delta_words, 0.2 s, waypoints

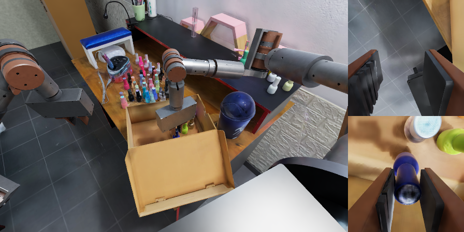R 8 564 397, 1 100 1, 86 -1 50, 19. L -334 455 364, -1 98 17, 100 0 7, 33. Base. Head -25 50. Camera 659, 0 76 64, 100 0 0

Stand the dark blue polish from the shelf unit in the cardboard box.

R left 1 down 13 tipaway 0 close 8 L right 0 tipaway 0 close 1 B500500499 E502499
